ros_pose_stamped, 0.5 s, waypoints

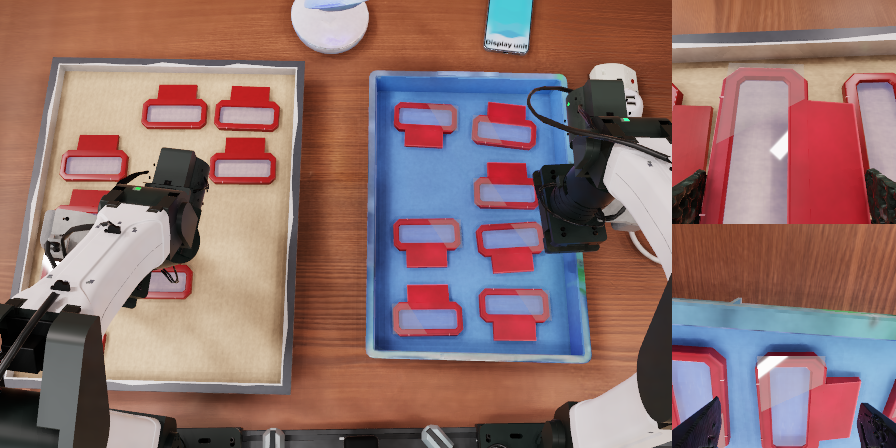R 290 -261 59, -2 2 -100, -100 -4 2, 64. L 242 337 81, 4 72 -69, 100 -9 -3, 70. Camera 35 22 888, 30 0 -95, -1 -100 -1
right_pose: {position: {x: 0.2895, y: -0.2609, z: 0.0594}, orientation: {x: -0.722, y: 0.692, z: 0.014, w: 0.002}}
right_gripper: {position: 0.0635}
left_pose: {position: {x: 0.2422, y: 0.3366, z: 0.0809}, orientation: {x: -0.683, y: -0.617, z: -0.278, w: 0.276}}
left_gripper: {position: 0.0700}

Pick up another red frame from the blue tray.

right_pose: {position: {x: 0.2898, y: -0.2609, z: 0.0597}, orientation: {x: -0.722, y: 0.692, z: 0.014, w: 0.003}}
right_gripper: {position: 0.0628}
left_pose: {position: {x: 0.2445, y: 0.3467, z: 0.0743}, orientation: {x: -0.655, y: -0.624, z: -0.297, w: 0.305}}
left_gripper: {position: 0.0546}
